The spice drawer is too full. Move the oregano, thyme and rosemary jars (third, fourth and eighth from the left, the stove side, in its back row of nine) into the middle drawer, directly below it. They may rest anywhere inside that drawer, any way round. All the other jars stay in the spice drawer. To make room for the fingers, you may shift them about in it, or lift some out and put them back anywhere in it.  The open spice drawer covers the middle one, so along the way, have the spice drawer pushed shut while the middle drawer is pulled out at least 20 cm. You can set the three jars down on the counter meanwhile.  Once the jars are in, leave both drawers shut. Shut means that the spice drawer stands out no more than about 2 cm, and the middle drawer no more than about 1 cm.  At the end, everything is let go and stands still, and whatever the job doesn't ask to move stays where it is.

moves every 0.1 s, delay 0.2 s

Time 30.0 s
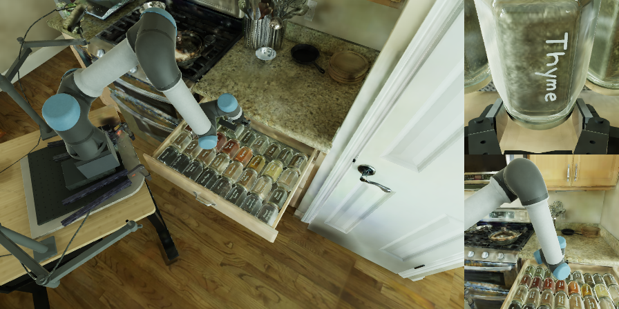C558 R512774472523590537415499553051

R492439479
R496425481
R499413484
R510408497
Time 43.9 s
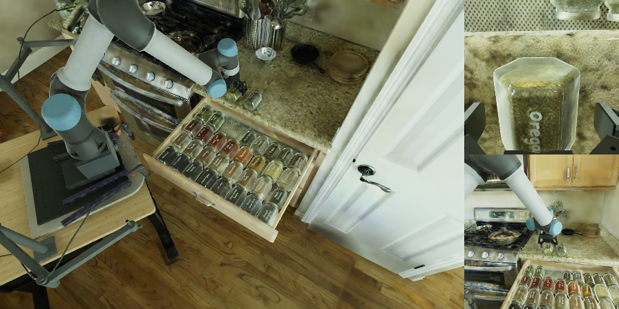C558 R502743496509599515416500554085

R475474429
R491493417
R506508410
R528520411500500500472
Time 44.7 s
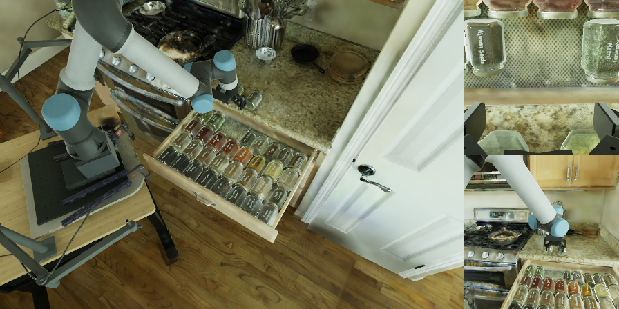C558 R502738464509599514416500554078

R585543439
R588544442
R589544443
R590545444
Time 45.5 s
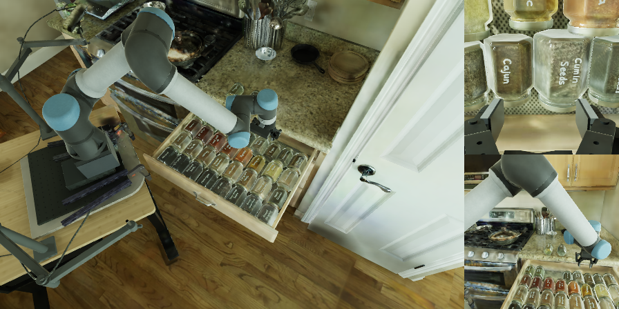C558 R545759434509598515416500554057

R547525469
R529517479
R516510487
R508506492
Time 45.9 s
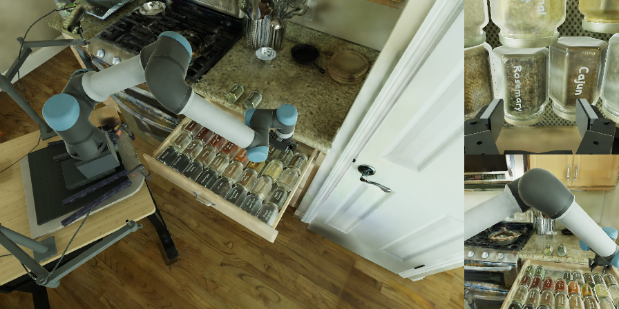C558 R560766425509598515416500554057

R503504495
R501503497
R500503497
R500502498
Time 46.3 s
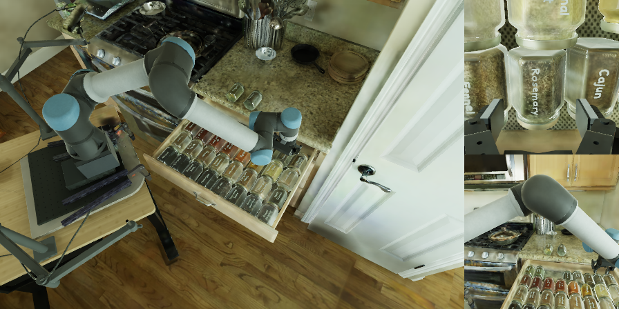C558 R562767424509598515416500554057

R500502498
hold
hold
hold
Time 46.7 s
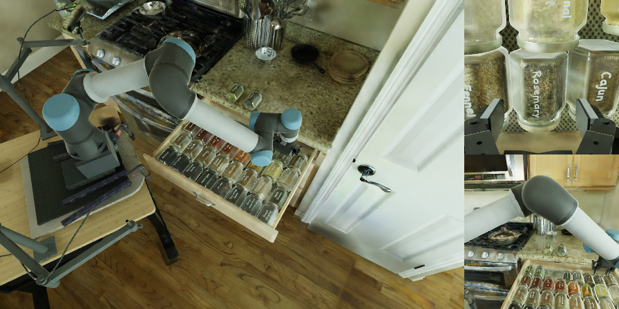C558 R562768423509598515416499554057

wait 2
R502506503
R503513506
R504523507
R505530509
R504532509
R503532508
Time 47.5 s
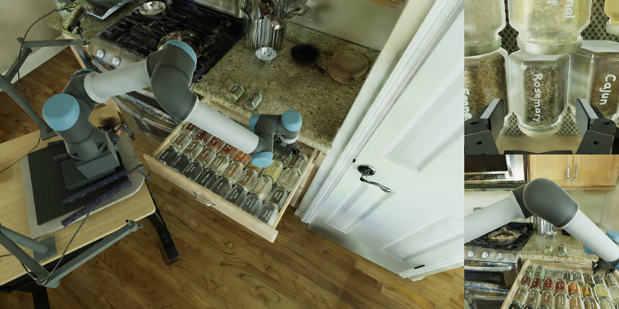C558 R562771423509598515416499554057

R502528506
R501525504
R499519505
R496514506
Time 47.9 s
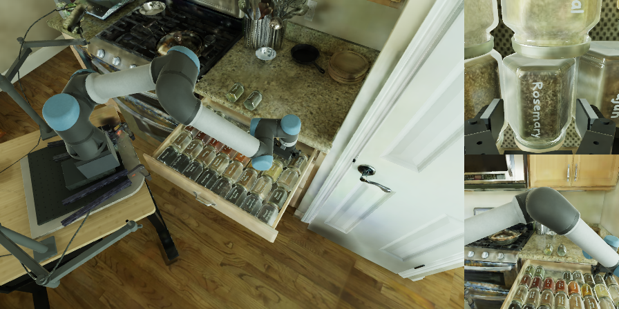C558 R563778424509598515416499554057

R494510507499500500507
R491508508499500500507
R489510509500500500511
R488511509500500500511
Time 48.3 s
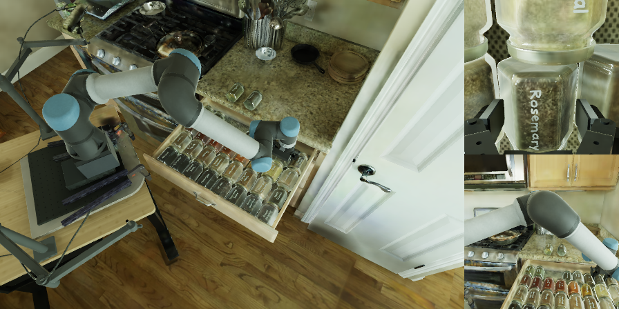C558 R563782425509598515416500554058

R490511509500500500506
R491511508500500500506
R493512507
R493514506
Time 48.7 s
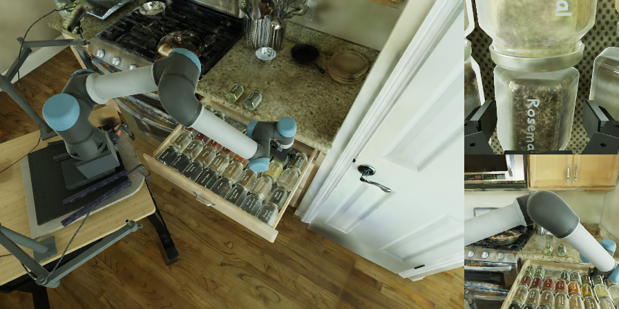C558 R561784426510598515416500554068

R494512505
R495510505
R496507505
R496506504
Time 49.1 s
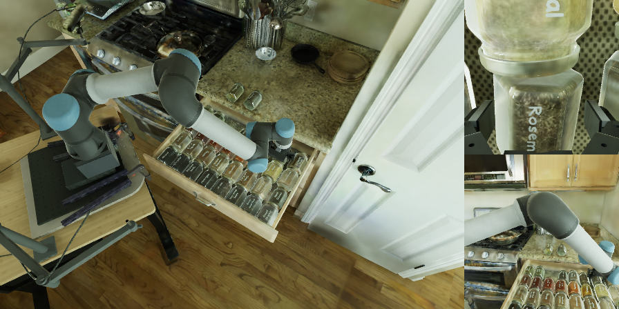C558 R560786427510598515416500554070

R496504504500500501460
R497503503500500501460
R497502503500500501460
R498502503
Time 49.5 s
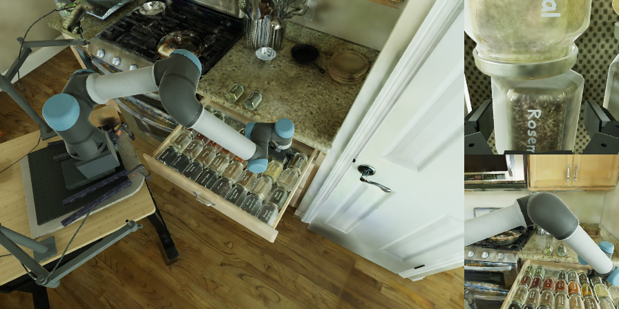C558 R560787427510598515416500554069

R498499502500500501460
R498499501500500500460
R498499501500500500460
R498499501
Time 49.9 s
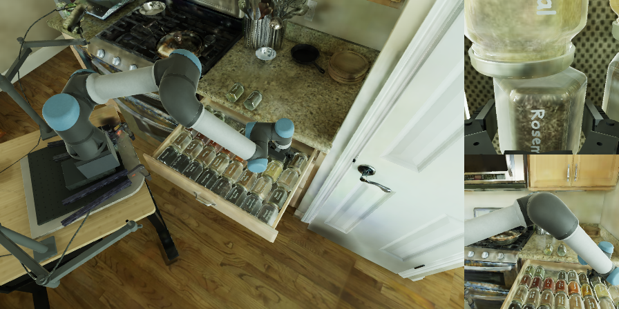C558 R559787428510598515416500554063

hold
hold
hold
R498497499
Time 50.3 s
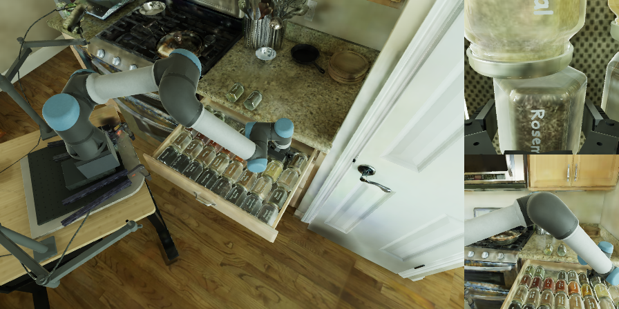C558 R559787428510598515416500554063

R498495498
R497484497
R496473495
R498456495
R500443495
R498432493
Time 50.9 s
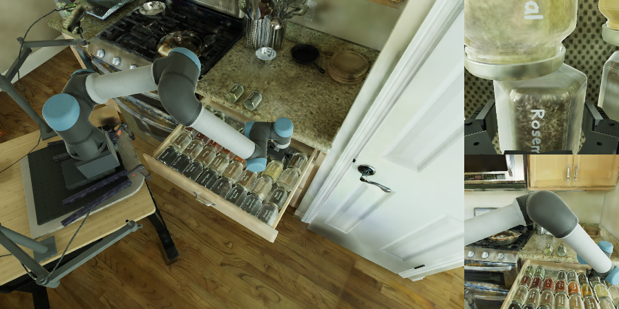C558 R558786428509598515416499554063

R496425490
R486419487
R477415483
R468409492
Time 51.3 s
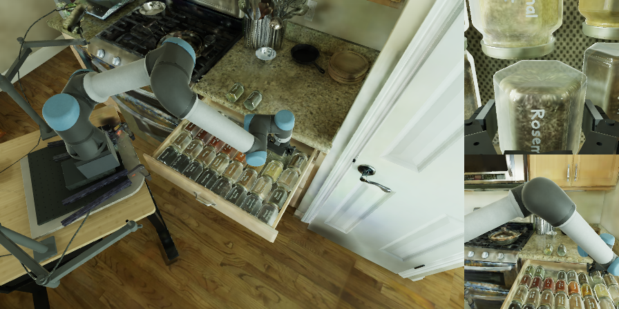C558 R556770427508599515416499554063

R461405501
R461409523
R463415541
R472430562
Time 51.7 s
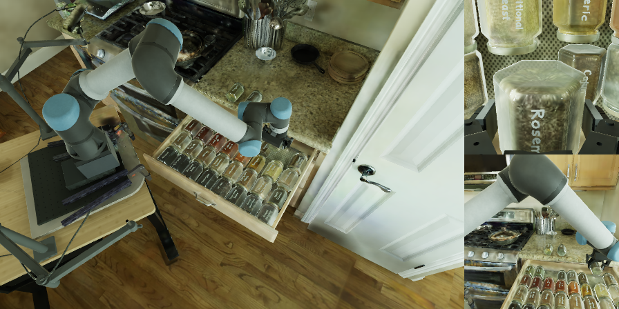C558 R548751426508599515416499554063

R481443578
R497461587
R510476591
R519490585
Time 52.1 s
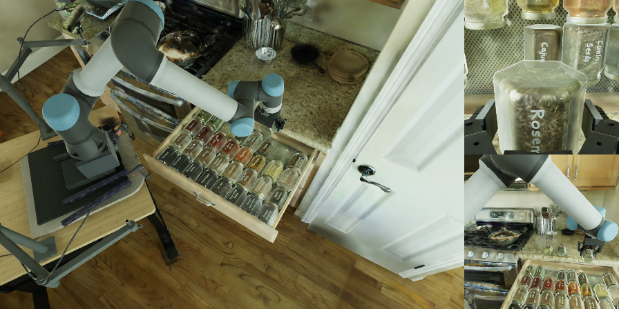C558 R541737439508599515416499554063

R525500579
R523514561
R520523545
R514529528
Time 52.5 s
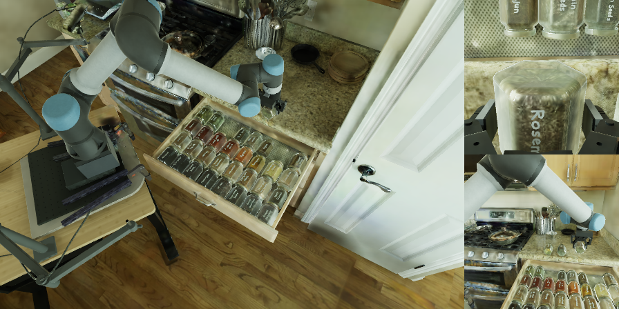C558 R544735459509598515416499554063

R510532516
R507528508
R505524504
R504517502
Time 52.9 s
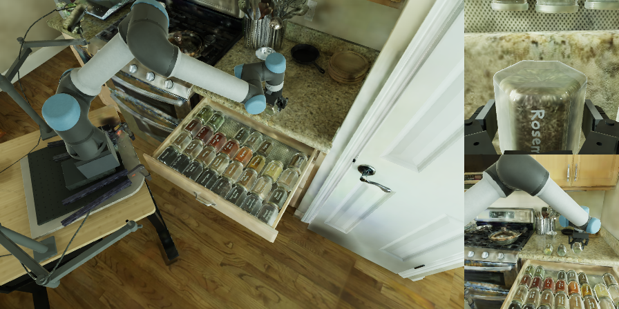C558 R547743468508599515416499554063

R504511501
R504505500
R504501500
R504497500500500499523
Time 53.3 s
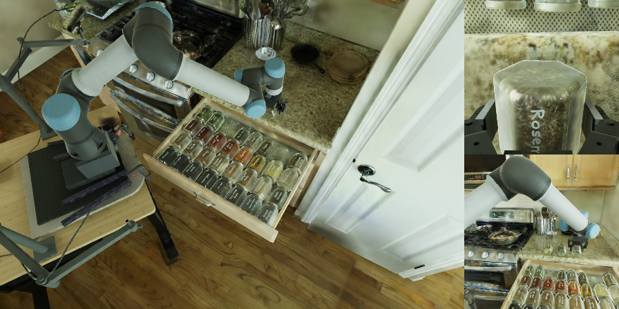C558 R547748469508599515416499554063

R504496500500500499523
R503496500500500499523
R503496500500500500523
R502497500500500500517
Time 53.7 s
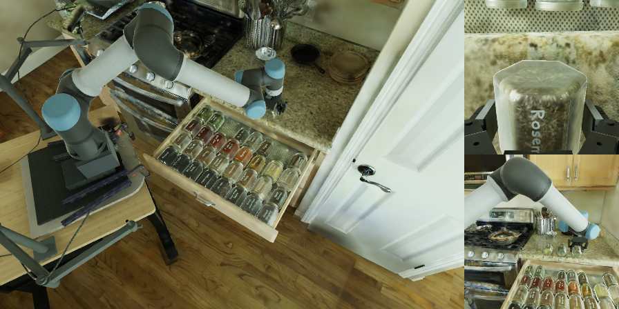C558 R548748469509598515416499554068

R501498500
hold
hold
hold
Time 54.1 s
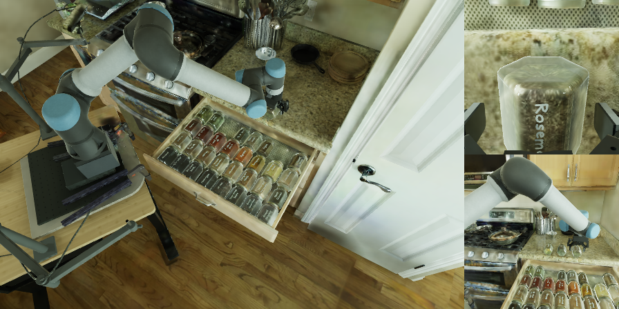C558 R549748469509598515416500554085

hold
R498496498
R497492497
R494478490
R490463484
R481456469
R473454456
R461466440501500499460
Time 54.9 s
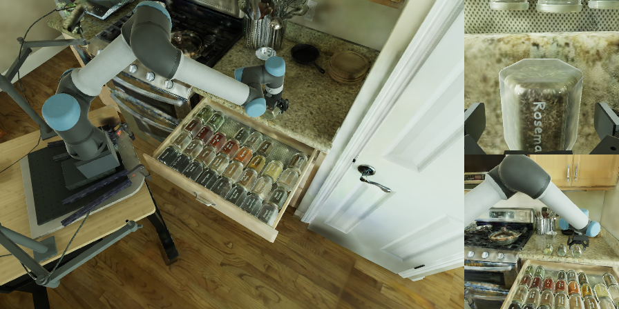C558 R547742467509599515416499554085

R451478427501500499460
R442491419502500498460
R435500414503500498490
R431505413504499497460
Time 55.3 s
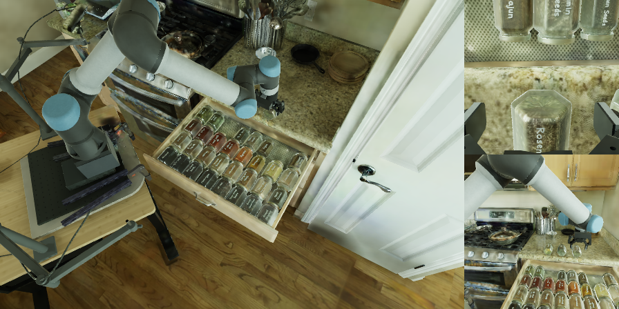C558 R539736455509598515416499554078

R429509412504499497463
R427510413504499497475
R427511413504500497476
R426512413504500496489
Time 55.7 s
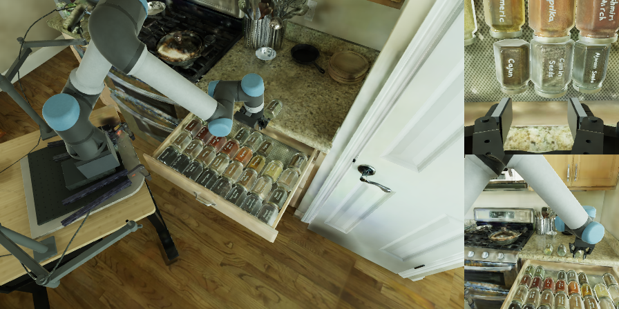C558 R521737431511598518415499553032

R426512413504500496500
R426512413505500496500
R427512413505500496500
R427512414505500497500
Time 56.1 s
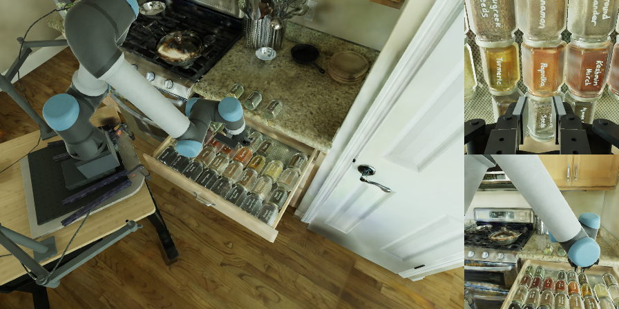C558 R504740410513597522415499553021

R427512414504500497500
R427513414504499497500
R427513414504499496500
R430520416504499496500
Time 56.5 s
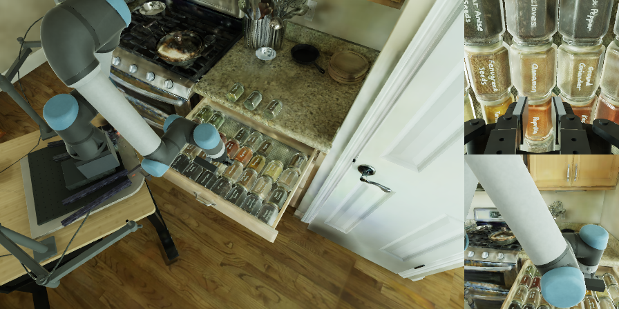C558 R486744389515595526415499553021

R433527417504500496500
R441541424504500496500
R448553430504500497500
R462567449504500498500
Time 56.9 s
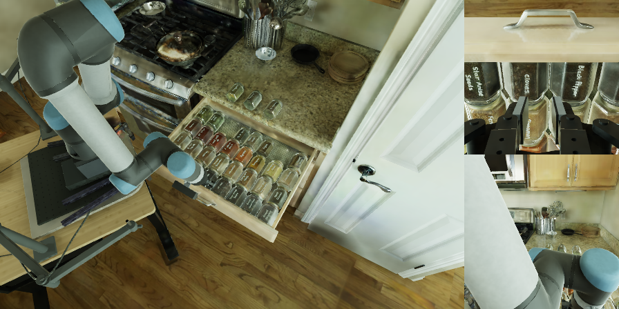C558 R472748371517594529415500552021

R473578465503500498500
R486583483
R495585496
R503575507
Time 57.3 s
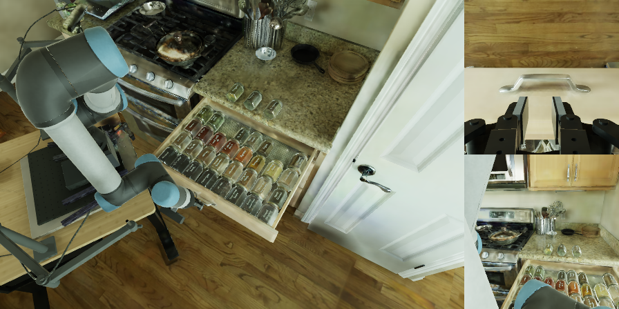C558 R462765356519593532415500552021

R507565513
R508547514
R507533513
R505519509
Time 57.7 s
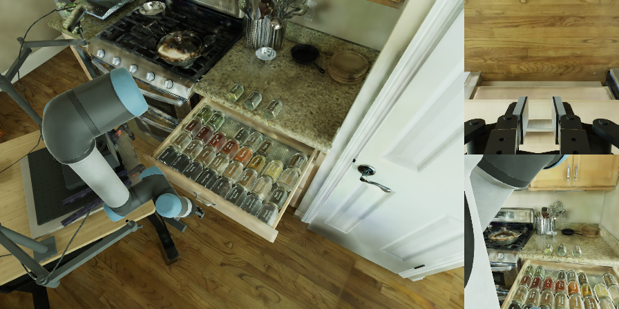C558 R462783358520593532415500552021

R503511506
R502505503
R501503502
hold
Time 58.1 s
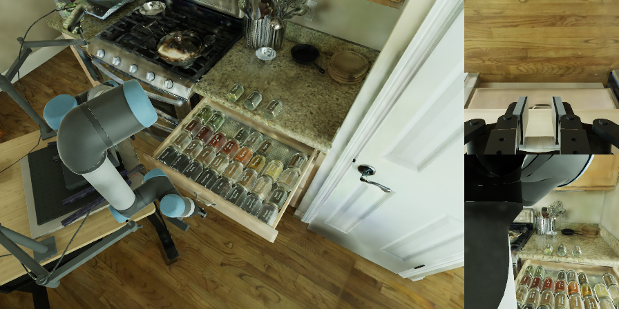C558 R463787360520593532415500552021

hold
hold
R501500501
R501500502
R503500505
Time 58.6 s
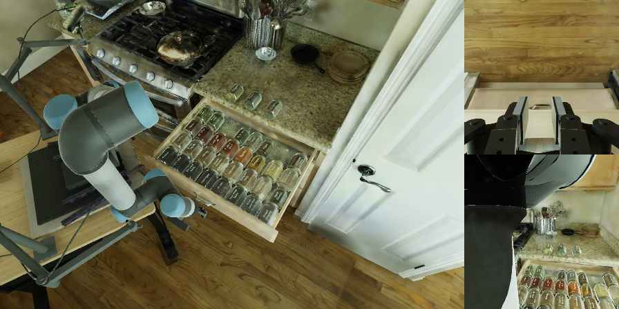C558 R464788360520593532415500552021

R505500508
R507500511
R509500513
R511500517
R513499520
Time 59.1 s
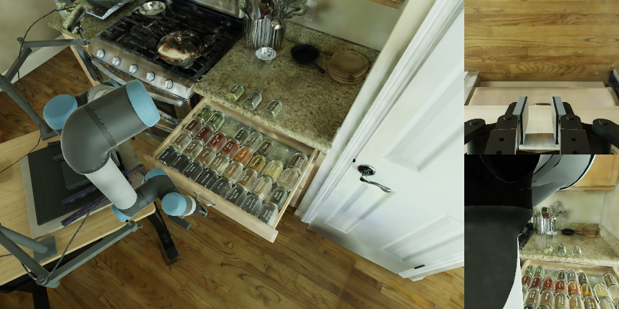C558 R465788362520593532415500552021

R520499531501500500500
R527499542502500499500
R536499557503500498500
R544498569503500498500
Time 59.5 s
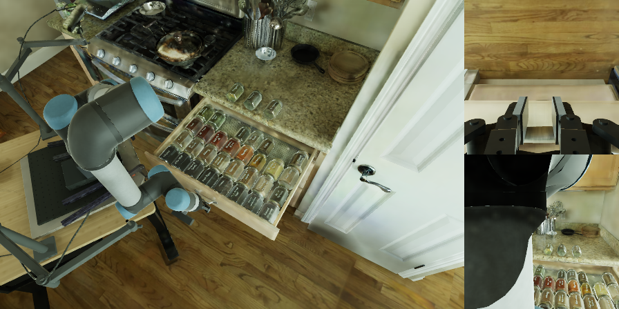C558 R468788367520593532415500553021

R549498579504500498500
R552498585504500498500
R554497588504500497500
R555497589504500497500
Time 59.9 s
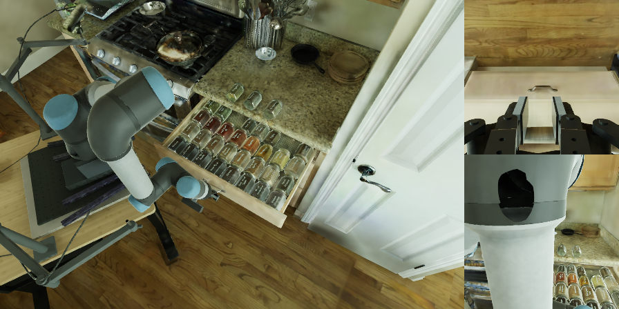C558 R479788384521591535415500553021

R555497590504500497500
R556497590504500497500
R556497590504500497500
R556497590504500497500
